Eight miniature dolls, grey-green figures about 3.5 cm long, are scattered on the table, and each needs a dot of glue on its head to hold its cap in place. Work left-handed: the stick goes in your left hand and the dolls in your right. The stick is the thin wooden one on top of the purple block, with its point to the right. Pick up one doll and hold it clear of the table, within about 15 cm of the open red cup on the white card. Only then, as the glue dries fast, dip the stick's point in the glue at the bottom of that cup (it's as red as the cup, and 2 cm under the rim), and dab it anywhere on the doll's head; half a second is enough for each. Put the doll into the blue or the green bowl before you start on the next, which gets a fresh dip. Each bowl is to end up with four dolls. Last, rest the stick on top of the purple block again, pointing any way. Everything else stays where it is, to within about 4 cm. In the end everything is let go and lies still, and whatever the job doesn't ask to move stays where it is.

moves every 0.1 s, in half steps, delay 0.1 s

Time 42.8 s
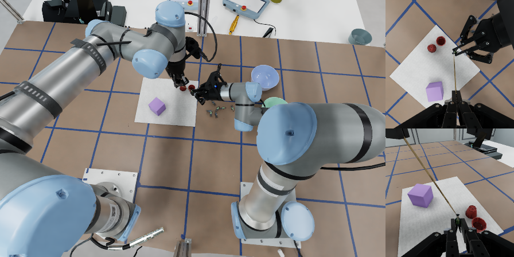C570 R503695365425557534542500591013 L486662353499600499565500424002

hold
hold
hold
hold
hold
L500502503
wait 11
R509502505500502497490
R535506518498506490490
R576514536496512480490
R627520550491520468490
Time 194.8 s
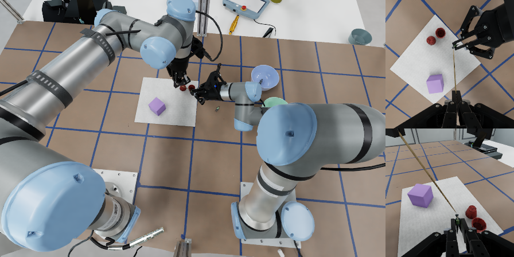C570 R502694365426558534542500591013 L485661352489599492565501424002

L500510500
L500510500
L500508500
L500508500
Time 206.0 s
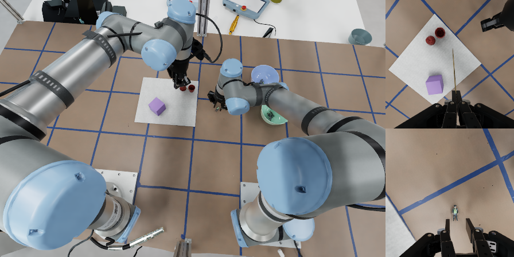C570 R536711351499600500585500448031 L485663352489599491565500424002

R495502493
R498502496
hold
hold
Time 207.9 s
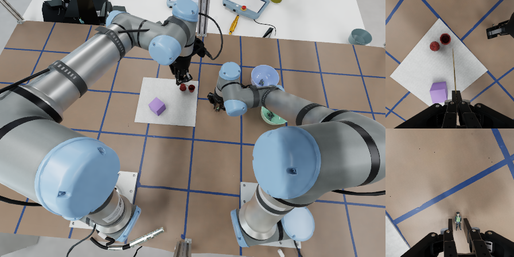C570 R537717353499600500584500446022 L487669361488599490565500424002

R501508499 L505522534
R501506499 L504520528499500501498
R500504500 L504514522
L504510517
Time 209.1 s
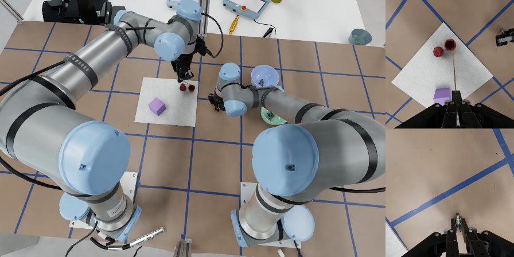C570 R537718353500600499584500445013 L488674367487598488565500424002

R499452501 L502504507
R500460500500466500490 L502504507499500501498
R500472500500432500490 L502504507
R500482500500398500490 L502504510
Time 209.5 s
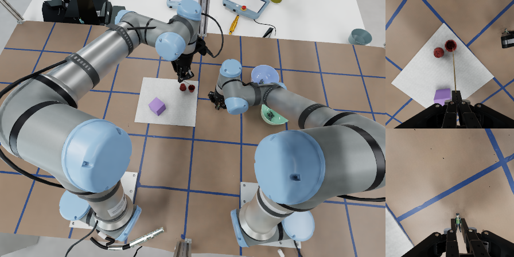C570 R537713353500600499586500448013 L488675368487598488565500424002

R500490500500378500490 L502506510
R500494500501366501490 L502506510
R499496499501362501490 L502506510500500503498
R488496505514384502490 L502506510
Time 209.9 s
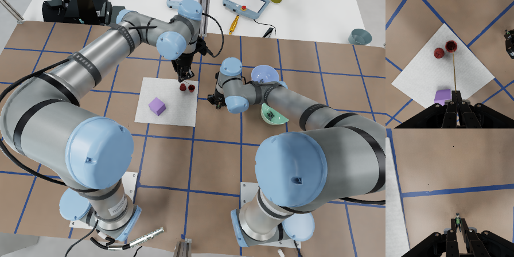C570 R537712353500600499600500493013 L489676369486598487565499424002

R476496508526406504490 L502506510
R468496512536428511490 L503506508
R461496513542442516490 L503506508
R458494514544450520490 L503504505
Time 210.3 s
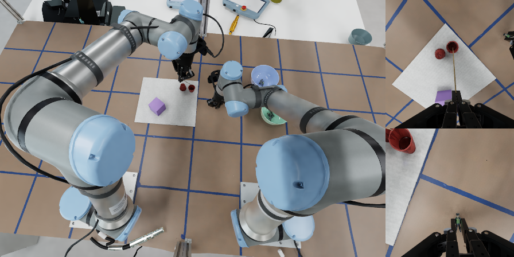C570 R535712354497600507594501535013 L489677370485598487565500424002

R457494515545454522490 L503502505
R457490515545456524490 L502500504
R457486515544456526490 L502498504
R458480514538460526490
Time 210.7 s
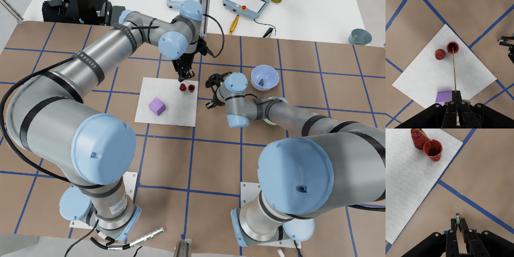C570 R530712356485596523585501553013 L489677370485598487565500424002

R458476514532464524490
R458474514528468523490
R464476510522474517490
R464476510519478517490
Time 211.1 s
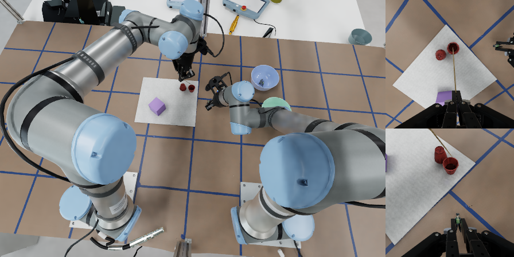C570 R524709358469589534575501566013 L489677371485598488565500424002

R464474510518480516490
R461474511517480518490
R460472512517480518490
R468478509514482515490
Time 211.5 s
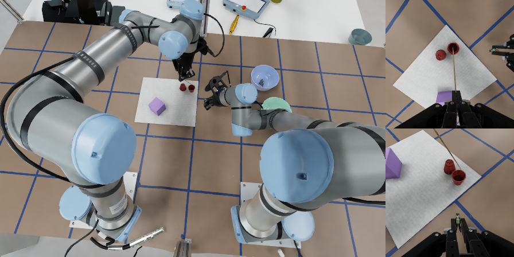C570 R520706360461585537570501572013 L489677371485598488565500424002

R468478509514482515490
R467478510514482515490
R464476510515482516490
R464476510515482516490
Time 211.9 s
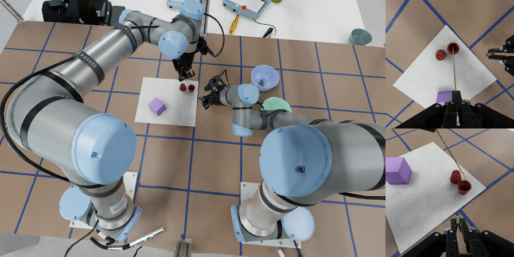C570 R516703361452579538563501577013 L489677371485598488565500424002

R468478509514484515490
R469478510512484514490
R471480509511484515490
R472480510509486514490
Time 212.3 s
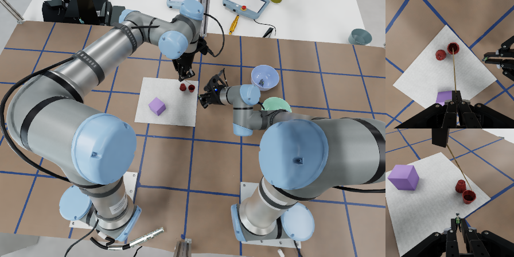C570 R512701362446574539559501581013 L489677371485598488565500424002

R474480509509486514490
R475482507508488512490
R478482507509488511490
R479484505508490510490
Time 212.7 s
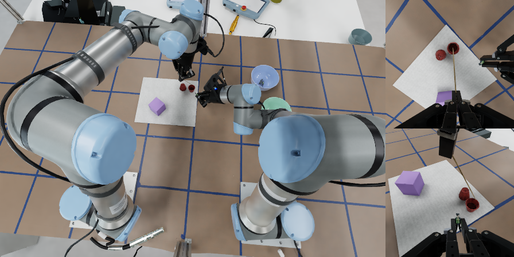C570 R509699363439569538553501585013 L489677371485598488565500424002

R482486505506490508490
R485488505506492508490
R486490504506492508490
R488490505506492508490
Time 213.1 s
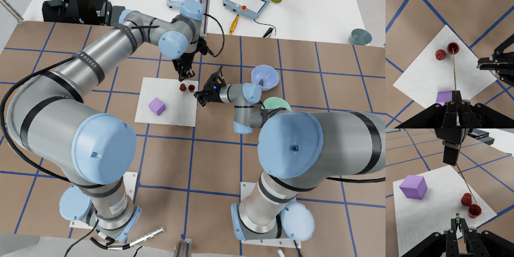C570 R507698364435566537551501586013 L489677371485598488565500424002

R489490503505492507490
R489490503505492507490
R489492503505494507490
R490492502503494505490
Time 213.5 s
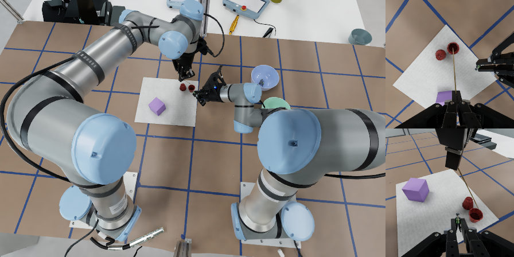C570 R505696364432564537548501588013 L489677371485598488565500424002

R490494502503494505490
R492492503503494505490
R493494502504494504490
R493494502504496504490
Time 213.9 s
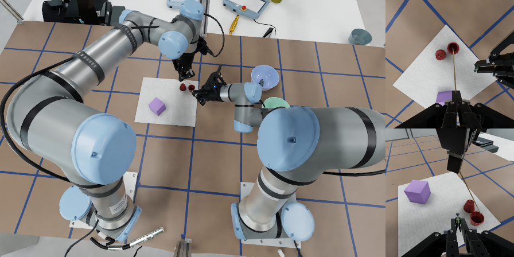C570 R504696364430562536546501589013 L489677371485598488565500424002

R493494502504496504490
R493494502503496505490
R493494502503496505490
R493494502503496505490
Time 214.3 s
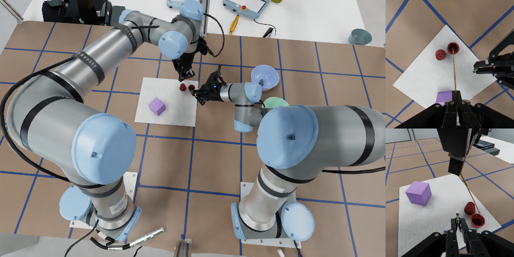C570 R503695365428560535544501590013 L489677371485598488565500424002

R493494502502494504490
R493494502503496503490
R493494502
R496496502
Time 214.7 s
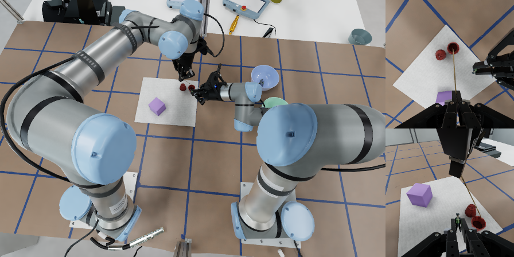C570 R503695365426558535543501590013 L489677371485598488565500424002

R497498500
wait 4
L500508500
L500518500
L500526500
L500532500
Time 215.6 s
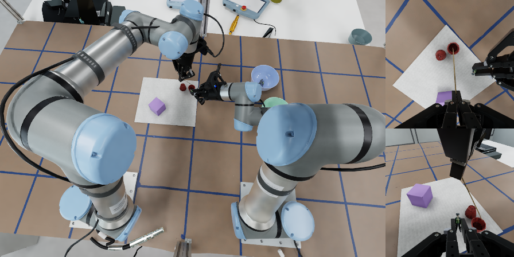C570 R502694365426558535542500591013 L489678371485598488565500424002

L499536499
L499538499
L499538499
L500538500
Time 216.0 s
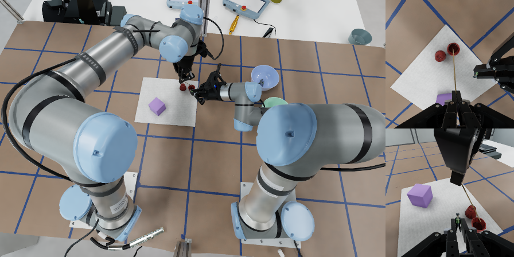C570 R502694365426558535542500591013 L489681371485598488565500424002

L500538500
L500538500
L500530500
L499522499
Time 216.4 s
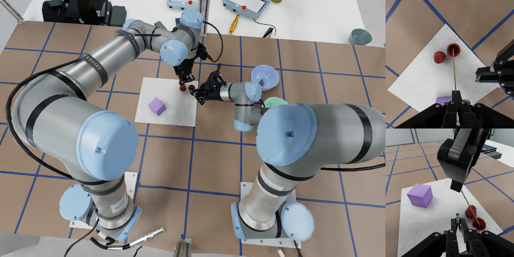C570 R502694365426558534542500591013 L489685371485598488565500424002

L499514499
L499510499
L499508499
L500506500
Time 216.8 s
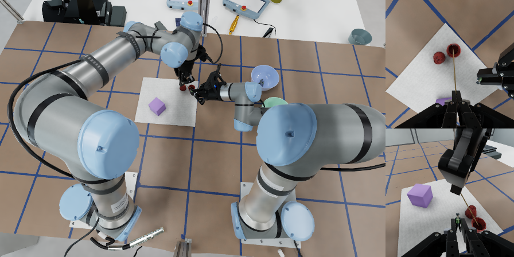C570 R502694365426558534542500591013 L489687371485598488565500424002

L500478500
L500450500
L495408479
L489372461
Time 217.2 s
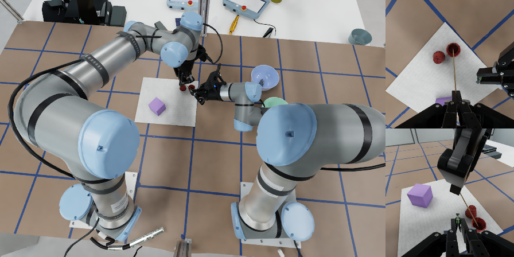C570 R502694365426558534542500591013 L489686370485598487565500424002

L481356429
L474350404
L477386418
L479406422
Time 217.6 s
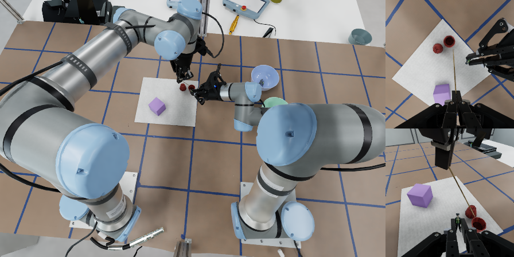C570 R502694365426558534542500591013 L486668362485598487565500424002

L481422429
L487444448
L492462464
L496476478
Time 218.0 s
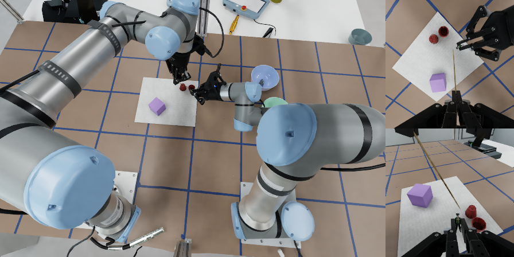C570 R502694365426558534542500591013 L484660355485598487565500424002

L498486487
L498492493
L500496497
hold
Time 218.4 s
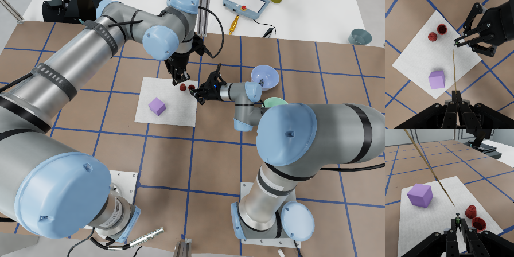C570 R502694365426558534542500591013 L484658353485598488565500424002

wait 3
L503502503
L504504501
L506504503
L509506502
L509504502
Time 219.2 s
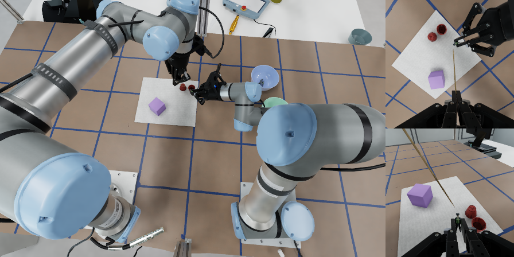C570 R502694365426558534542500591013 L484659353485598487565500424002

L509504502
L506504503
L506504503
L506504503
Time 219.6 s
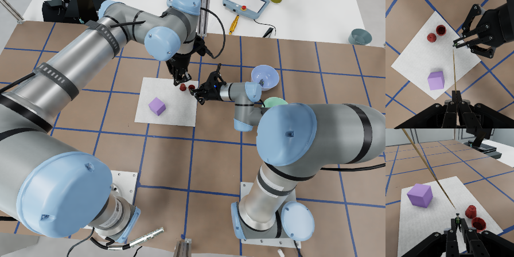C570 R502694365426558534542500591013 L485659353485598487565500424002

L504502501
L504504501
L504504501
L504504501
